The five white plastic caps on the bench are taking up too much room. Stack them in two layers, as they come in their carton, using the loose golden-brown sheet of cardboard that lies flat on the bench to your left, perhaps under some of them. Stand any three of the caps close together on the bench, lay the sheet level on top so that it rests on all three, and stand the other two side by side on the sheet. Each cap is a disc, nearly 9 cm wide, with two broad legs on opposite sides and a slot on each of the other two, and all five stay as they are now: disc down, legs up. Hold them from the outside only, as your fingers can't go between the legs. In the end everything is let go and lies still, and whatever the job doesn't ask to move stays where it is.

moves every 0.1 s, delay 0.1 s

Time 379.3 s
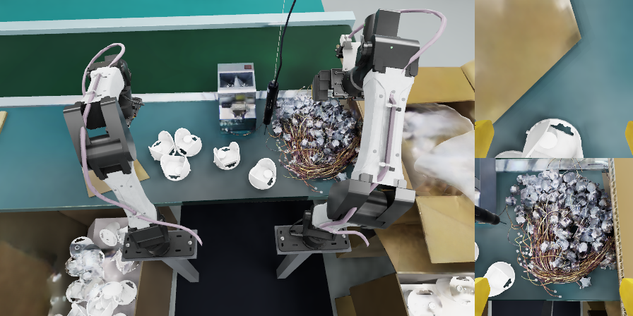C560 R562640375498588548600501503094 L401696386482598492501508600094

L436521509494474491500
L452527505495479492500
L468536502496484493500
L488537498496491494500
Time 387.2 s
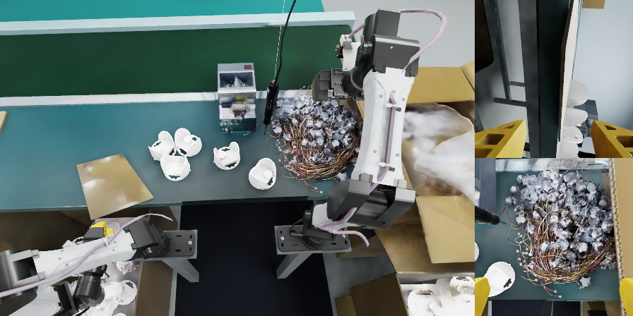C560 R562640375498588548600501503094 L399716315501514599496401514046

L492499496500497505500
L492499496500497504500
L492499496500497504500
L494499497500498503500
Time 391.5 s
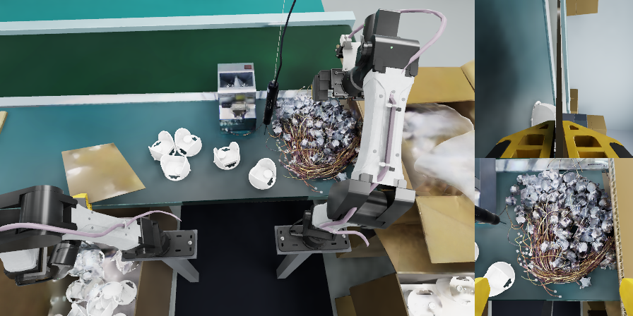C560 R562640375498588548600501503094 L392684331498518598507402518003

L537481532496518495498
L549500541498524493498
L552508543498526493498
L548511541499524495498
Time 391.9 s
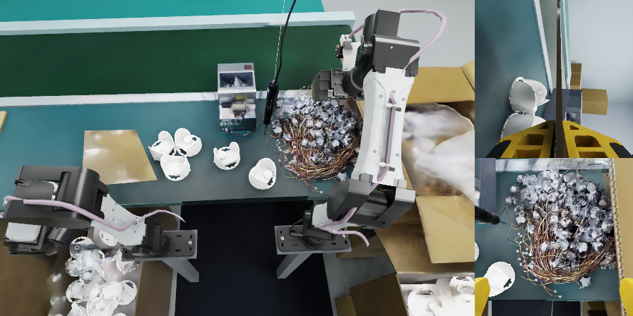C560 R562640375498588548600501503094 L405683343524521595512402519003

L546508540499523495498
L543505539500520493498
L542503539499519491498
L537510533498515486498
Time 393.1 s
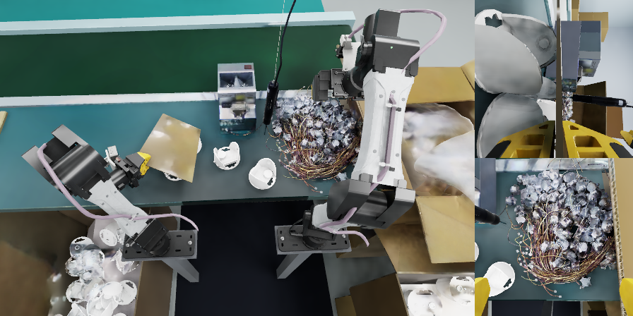C560 R562640375498588548600501503094 L430698364564516575510401512004

L500500501503499497498
L499499502502499497498
L499499502502499497498
L499499502502499498498
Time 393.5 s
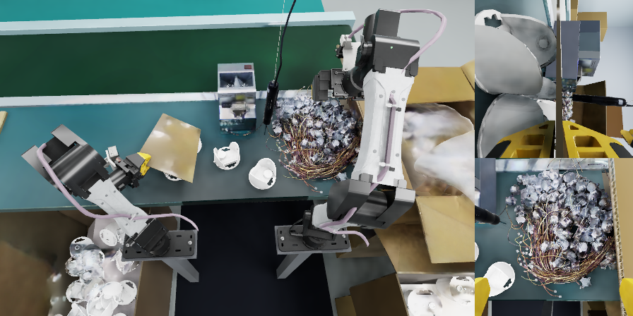C560 R562640375498588548600501503094 L430698364564514575509401511004

L499499501
hold
hold
hold
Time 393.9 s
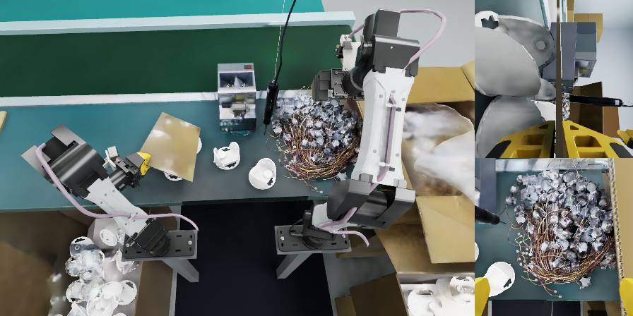C560 R562640375498588548600501503094 L430698365564512576508401510004

hold
L500502500500500500540
L500503500500500500540
L495502500500500502538
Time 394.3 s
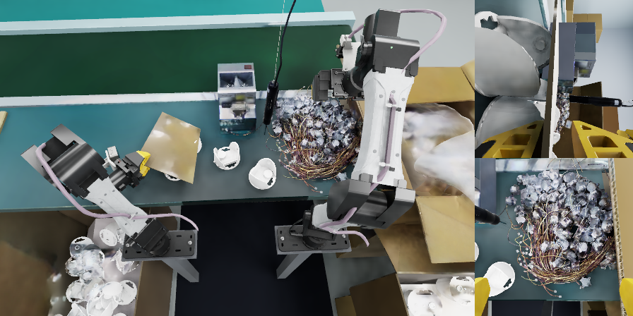C560 R562640375498588548600501503094 L430698365564512576506401510045

L490500500500500504515
L484500495498500507507
L481502489497501510500
L476499480494501518500
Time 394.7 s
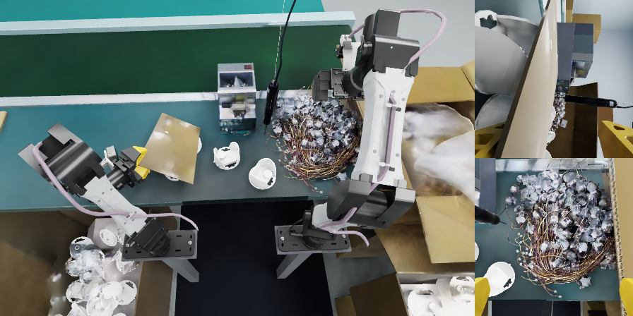C560 R562640375498588548600501503094 L427696364564513576503401514056

L473495474491502525500
L480484477484503528507
L487475483479503529507
L499471488470501528511
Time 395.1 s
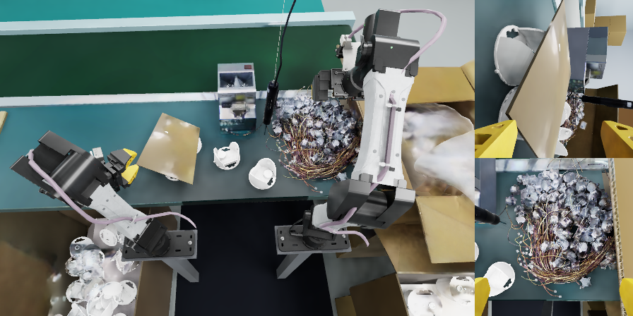C560 R562640375498588548600501503094 L421689358557539573533409523064

L507470489464498526508
L527485491464497522508
L539502491468495520500
L543513492473493516505
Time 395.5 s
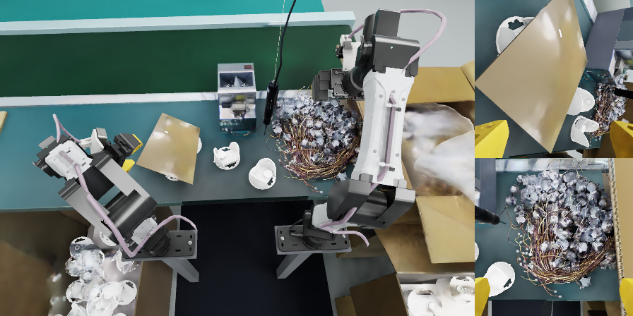C560 R562640375498588548600501503094 L433681358547569555559429539074

L540517492477490514500
L533516495481489514500
L529514497484488514500
L527511502486488515505
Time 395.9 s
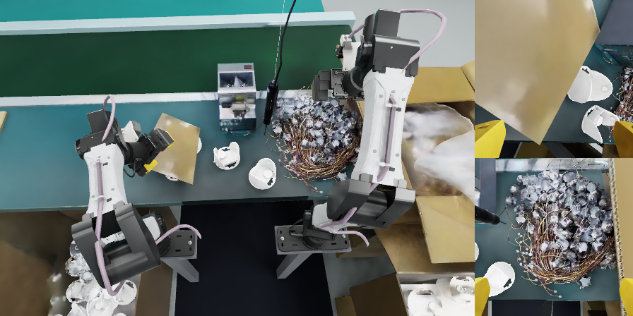C560 R562640375498588548600501503094 L451683358540582542569443545077

L526509507488487517505
L527506510490487519505
L528502515493487521500
L535499518496488523506
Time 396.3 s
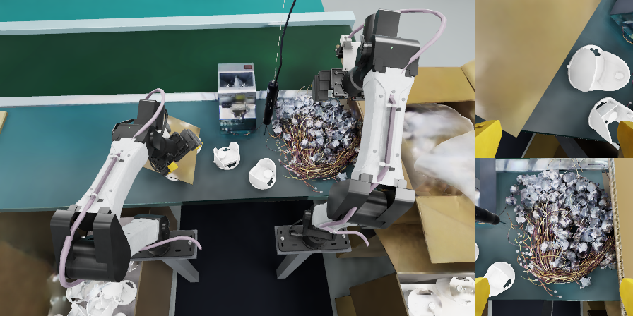C560 R562640375498588548600501503094 L468687358528592527579462548084

L542499520498488524505
L546501519498488527506
L548502519499489528500
L540511521502489526505
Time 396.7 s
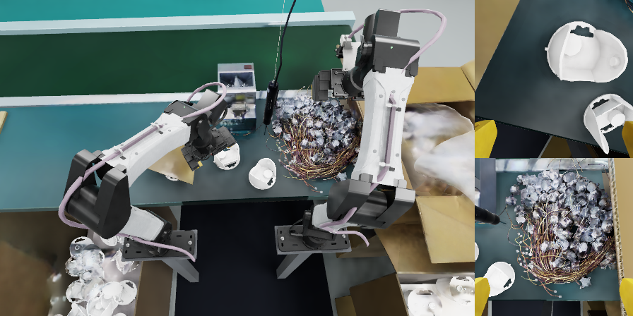C560 R562640375498588548600501503094 L489690360505599516587488549091

L532518522504490523500
L511520520506491517500
L499518519508492511500
L492506517509493506500
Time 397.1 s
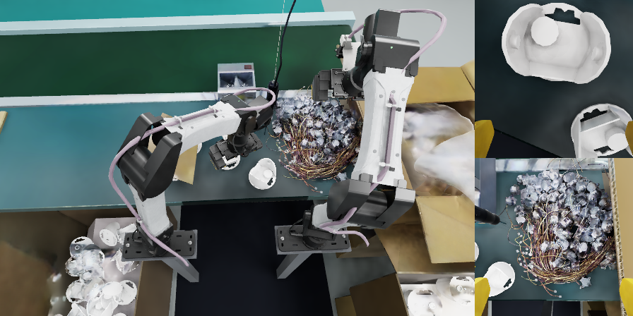C560 R562640375498588548600501503094 L496698363490599514585501552094

L491500514508495505500
L489499510506496505500
L490499509506496505500
L490500509505496505500
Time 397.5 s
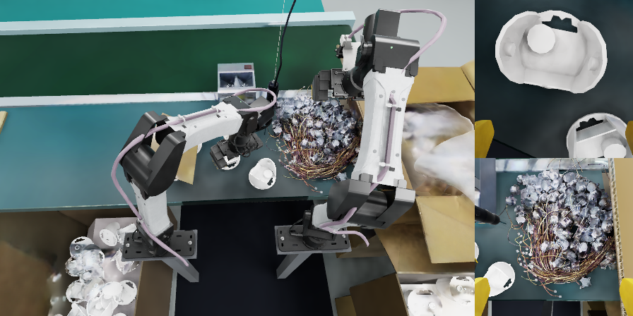C560 R562640375498588548600501503094 L496698364490598515585501553094

L490500509505496505500
L491500507505497504500
L493500505504498503500
L494500503502499503500
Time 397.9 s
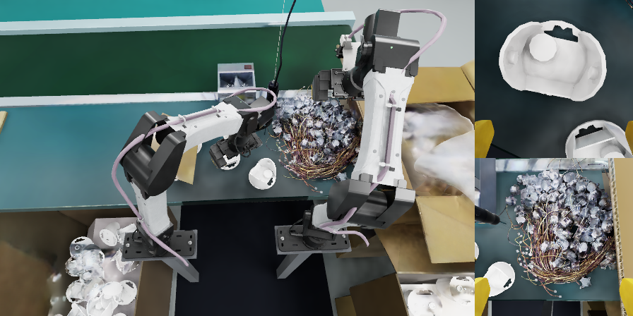C560 R562640375498588548600501503094 L495698366486597519584501555094

L497499501
hold
hold
hold
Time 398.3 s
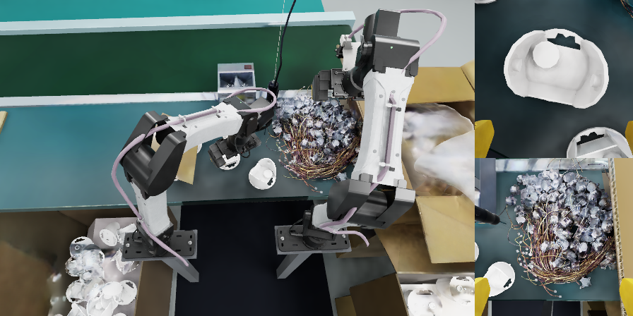C560 R562640375498588548600501503094 L494698366485597520583501555094

hold
L501510501
L501520503499500499500
L497530503
L494534503
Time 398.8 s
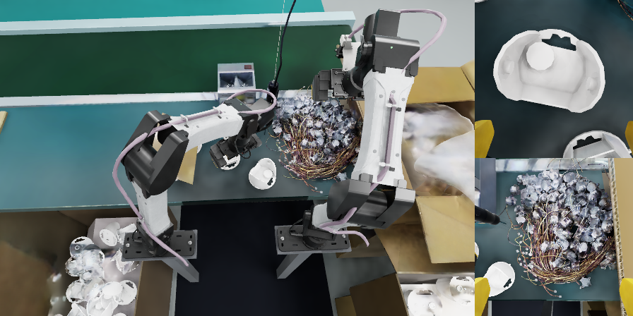C560 R562640375498588548600501503094 L495704368486597521583500555094

L490527507
L488518511
L487510513
L488506514498502499500
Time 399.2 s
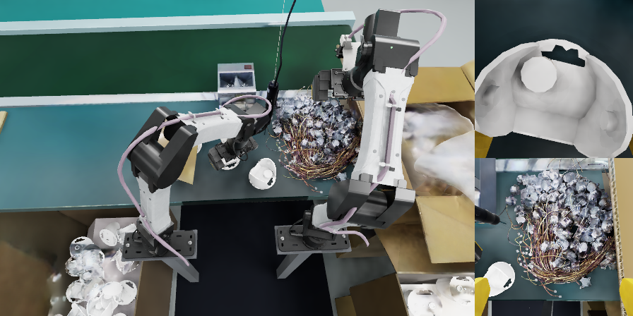C560 R562640375498588548600501503094 L491709371485597520582501557094

L492504510498503499500
L496503506498503499500
L500502503498503499500
L502502502499502499500
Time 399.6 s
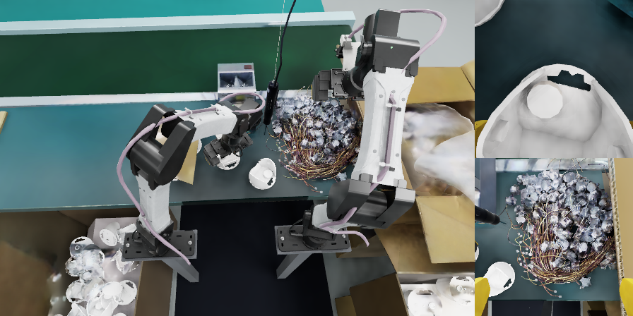C560 R562640375498588548600501503094 L488710373484597519583502556094

L503501502
L503500502
L503500502
L503500502499502498494
L503500502499502498494
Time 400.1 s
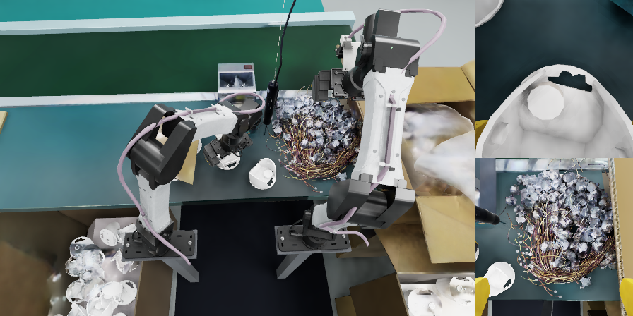C560 R562640375498588548600501503094 L489710373484597519583503556091

L502500502500501498488
L502499502500501499488
L501499501500500499490
L501499501500500499491
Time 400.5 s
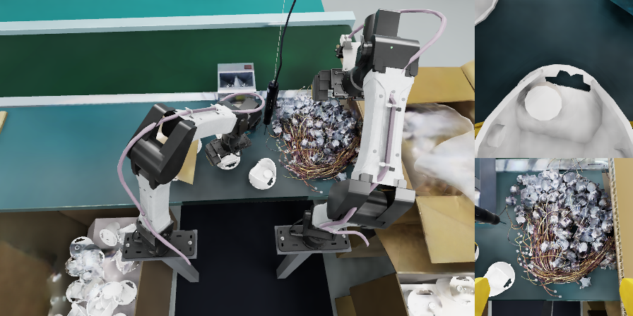C560 R562640375498588548600501503094 L489710374485597519584502555083

L501499501500500499494
L501499501500500499504
L505480504502500497500
L509462507505500496500
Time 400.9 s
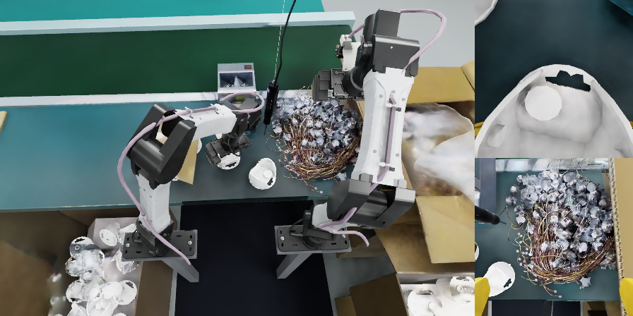C560 R562640375498588548600501503094 L489710374486597518584501555083

L502442509506502496500
L494428507506504497500
L474428513506512497500
L458436520507520498500
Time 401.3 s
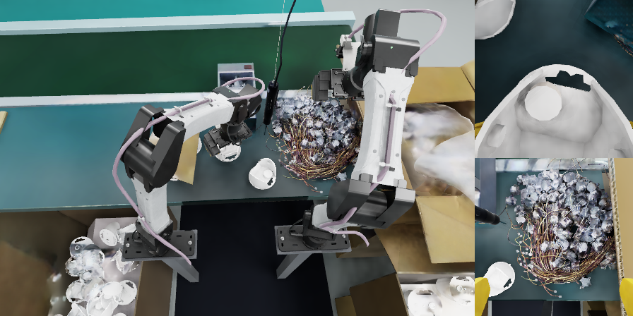C560 R562640375498588548600501503094 L486691378490597522586497551083

L440462519503528502500
L435481515500535504500
L435491513499539505500
L438493513500542505500
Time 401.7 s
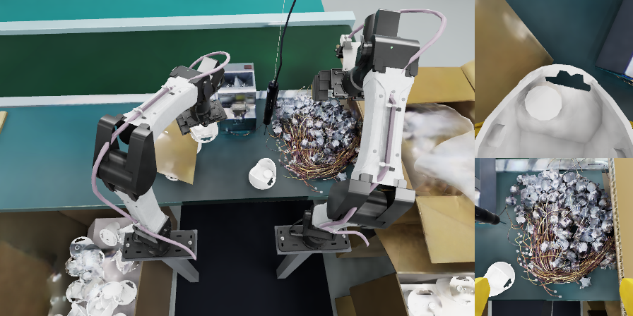C560 R562640375498588548600501503094 L465684385494597524594498533083

L450507511499539503500
L461522507497535502500
L481528498496526502500
L496531493495517501500
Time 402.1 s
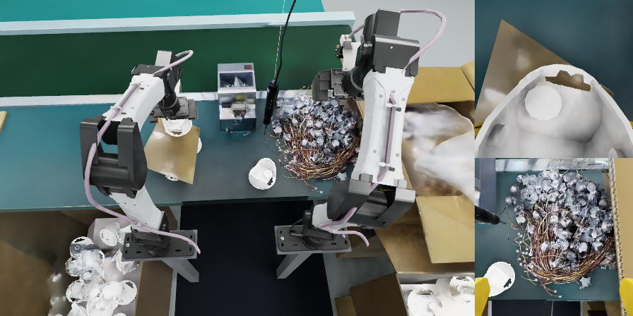C560 R562640375498588548600501503094 L448688391499597525600501502083

L504523491496510500500
L504513492497506500500
L504507493498504500500
L503506493498502500500
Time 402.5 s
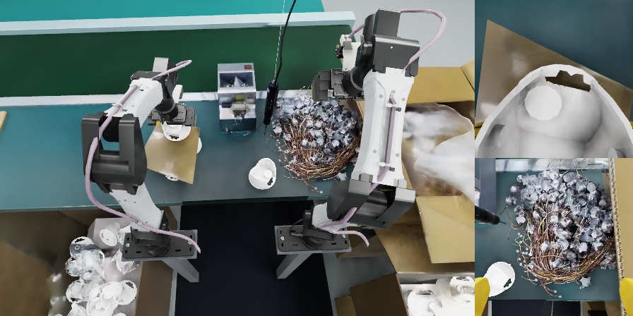C560 R562640375498588548600501503094 L449691390500597524600501496083

L503506493
L503506493
L502504495
L502502497
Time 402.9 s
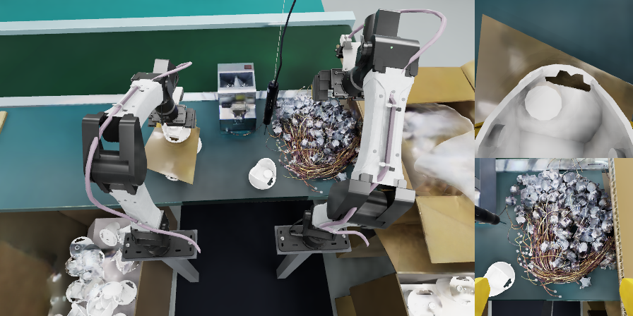C560 R562640375498588548600501503094 L449693389500598522600501496083

hold
hold
hold
hold
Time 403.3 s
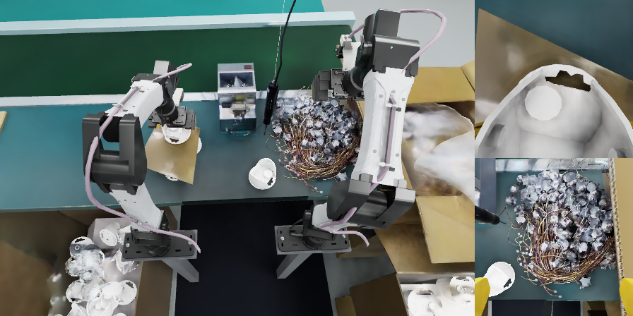C560 R562640375498588548600501503094 L449693389500598522600501495083

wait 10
L500502500
L500506500
L500505500500500500514
L499503499500500500512
L499501500500500500508
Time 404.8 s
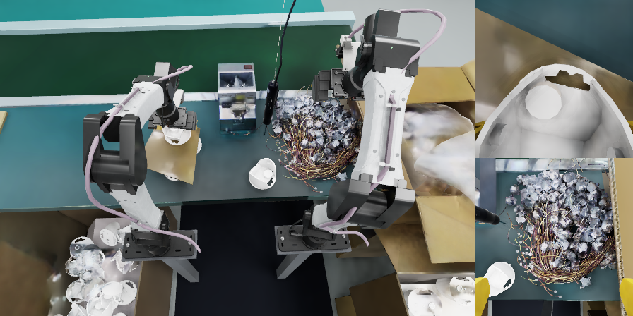C560 R562640375498588548600501503094 L449694389500597523600501495093

hold
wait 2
L500482499503500500500
L500463498506500499500
L503443490506504499500
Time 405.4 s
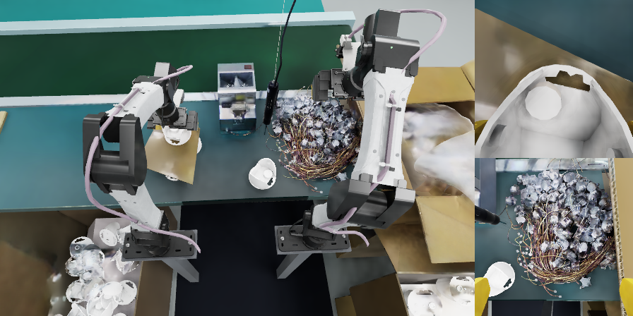C560 R562640375498588548600501503094 L449690386500598522600501495094

L507429487506507499500
L524453485505522500500
L540483483503536500500
L550506479499546501500
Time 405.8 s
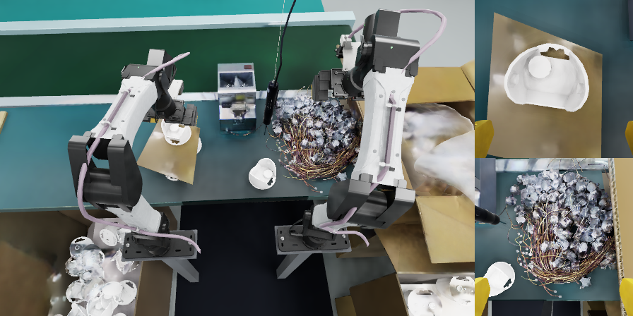C560 R562640375498588548600501503094 L457677381506596526596501472094

L551514475497550502500
L551517476497552502500
L552519478497553501500
L554514481499553501500
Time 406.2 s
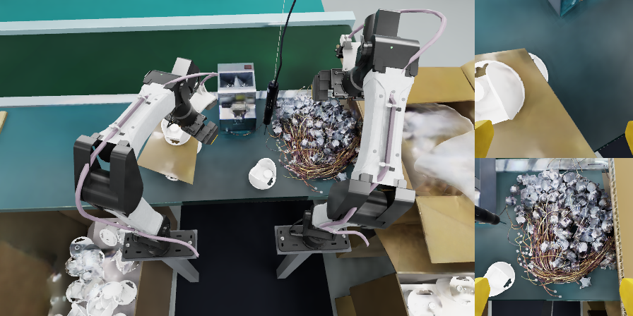C560 R562640375498588548600501503094 L472680374515597518573501432094

L555511485500553500500
L555511484501553500500
L555509485501553499500
L556509483501553499500
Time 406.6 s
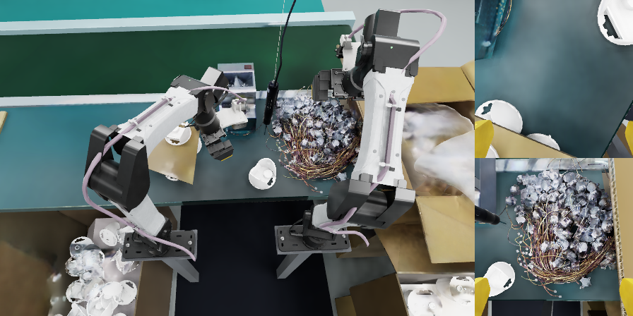C560 R562640375498588548600501503094 L490685367521598507527501404094

L555510482500553499500
L547521480499547500500
L540531481498540500500
L526532487498526500500
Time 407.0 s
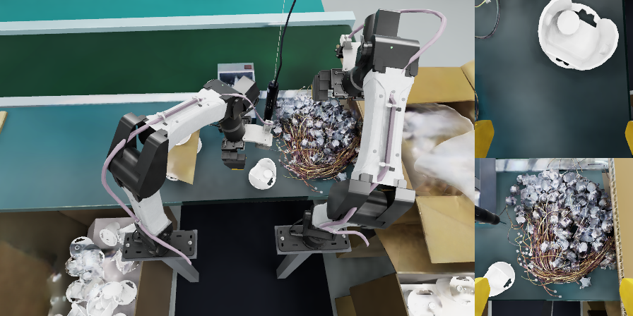C560 R562640375498588548600501503094 L507692360521598495473501404094

L517529494498515500500
L507519496498507500500
L502515496497503501500
L501511496496502501500
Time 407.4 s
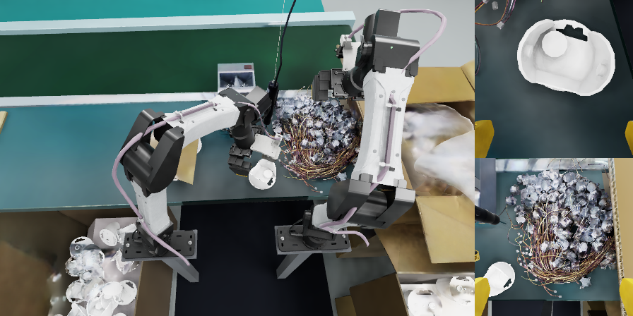C560 R562640375498588548600501503094 L509696360522597494465502406094

L501509496496501501500
L501509497496501501500
L501509497497501501500
L501507497497501501500
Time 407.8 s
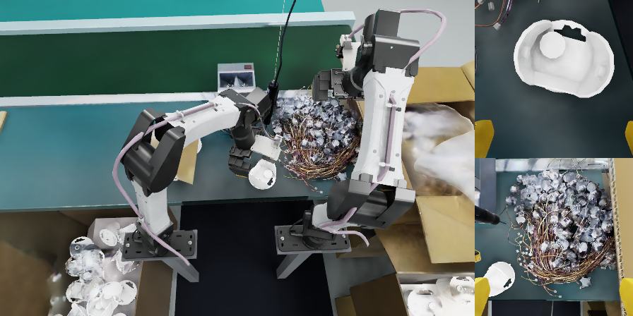C560 R562640375498588548600501503094 L509697359521597492465500406094

L501504498
L501502499
hold
hold
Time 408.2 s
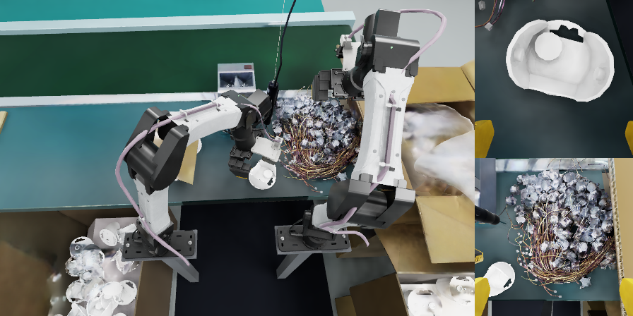C560 R562640375498588548600501503094 L510698359521597491464499407094

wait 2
L504509496
L508519492
L508528491
L505533491498498502500
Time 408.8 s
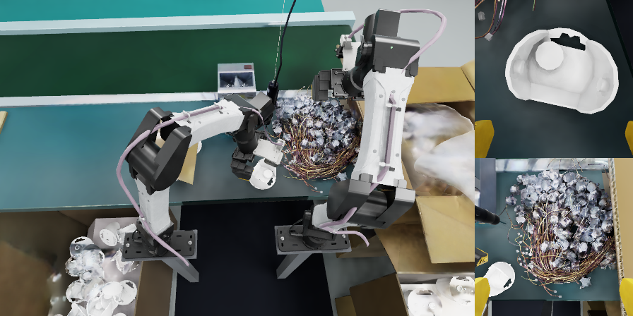C560 R562640375498588548600501503094 L513702357522597491462501408094

L507526493499497502500
L511518492499497502500
L514509492500497501500
L515505494500496501500
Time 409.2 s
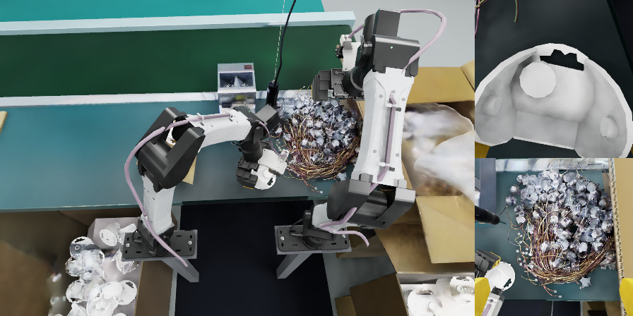C560 R562640375498588548600501503094 L517709354521597490461498408094

L512501498501496501500
L510499502501496500500
L508496506502496499500
L506495508503497499500
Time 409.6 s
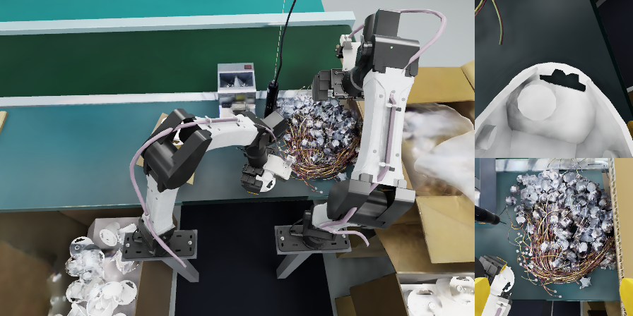C560 R562640375498588548600501503094 L519711351520597488462496408094

L505496508503497499500
L505496507503498499500
L505496508503498499500
L505496508503498499494
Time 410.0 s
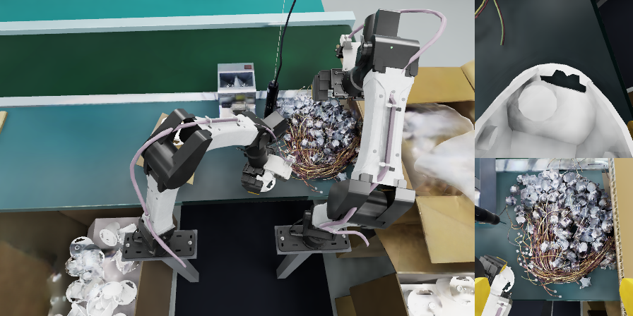C560 R562640375498588548600501503094 L519711352520597488462497407094

L504496507503498499494
L502498504502498500488
L500499502501499500488
L500499502501500500490
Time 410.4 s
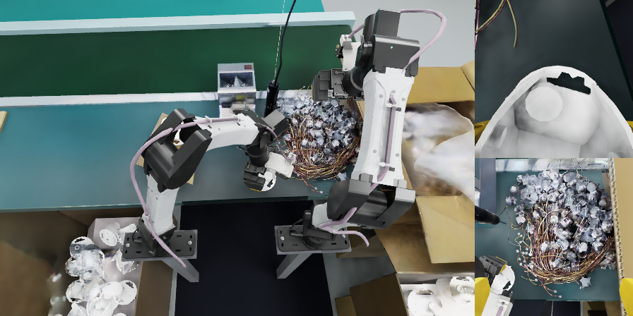C560 R562640375498588548600501503094 L520710353521597490464498407084

L500499502500500500491
L500499502500500500494
L500499501500500500504
L502480503502500498500
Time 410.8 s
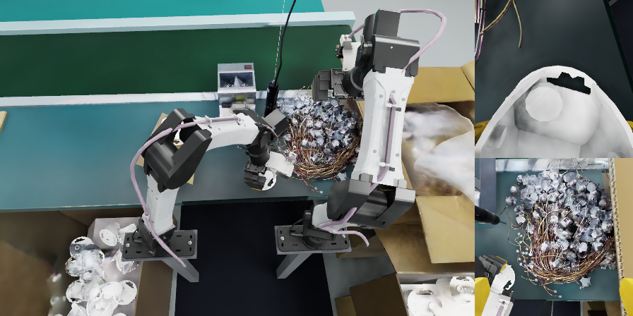C560 R562640375498588548600501503094 L520710354521597491464500407083

L505461506504500495500
L495441507504494495500
L482427507503487495500
L457440508503473496500
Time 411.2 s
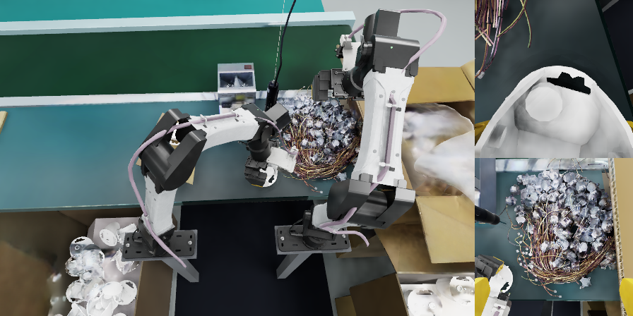C560 R562640375498588548600501503094 L518695354522597494470501405083

L436461511502460497500
L418483509499451500500
L415495507496448501500
L417496507497447500500
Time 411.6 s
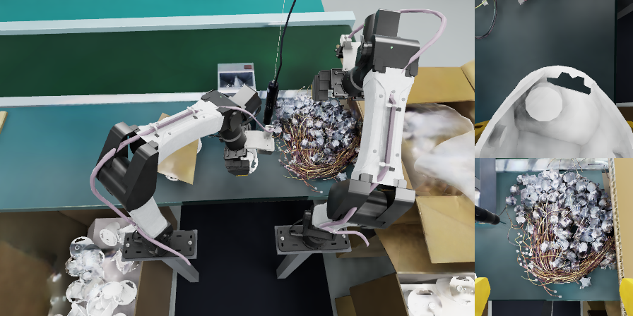C560 R562640375498588548600501503094 L494688358524597506518502402083

L419494508498446499500
L419493507499447499500
L419495505498447500500
L419497502497448500500
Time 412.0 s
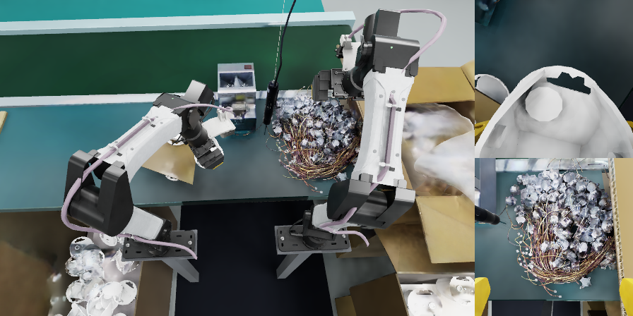C560 R562640375498588548600501503094 L471685363519596518563502422083

L420498502498448500500
L431510501496455500500
L442523500495461500500
L466530499495476500500
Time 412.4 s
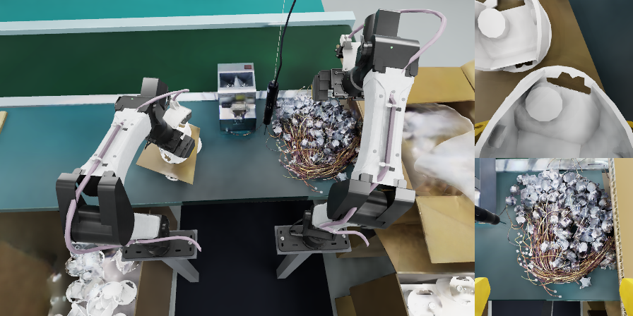C560 R562640375498588548600501503094 L446686367508596525594501466083

L484531498495487500500
L495523494495494500500
L496514492496496500500
L496508492497497501500
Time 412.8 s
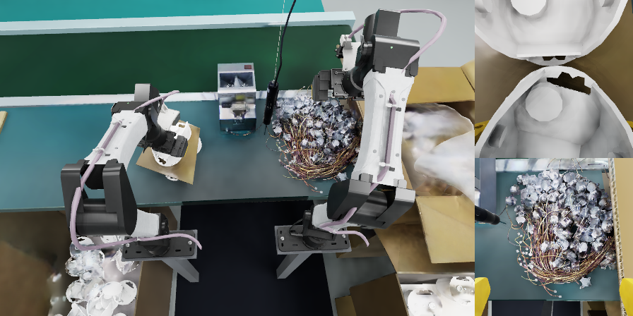C560 R562640375498588548600501503094 L445691367507597523596500472083

L496507493498498501500
L496507493
L497507493
L497505494
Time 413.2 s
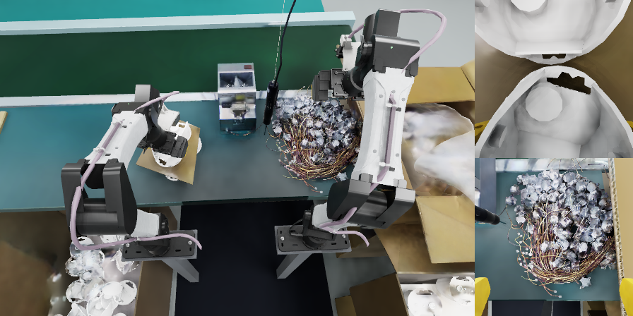C560 R562640375498588548600501503094 L445693366506597522596500473083

L497502497
L498500499
hold
hold
